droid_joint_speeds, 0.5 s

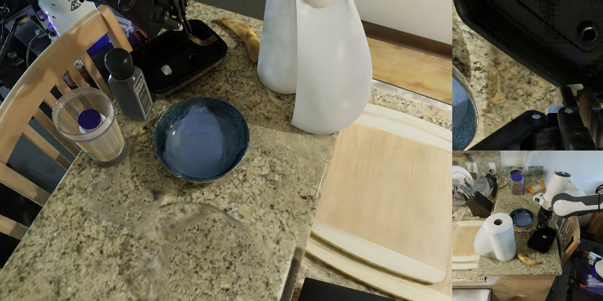R joints -46 -22 42 -136 30 127 -49, 507 16 136, 22 12 -97, -46 89 1, 11. Camera 916 -320 641, -29 33 -90, 75 66 0

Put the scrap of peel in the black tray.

[0.05, -0.05, -0.02, -0.13, 0.06, 0.06, -0.05, 1.00]
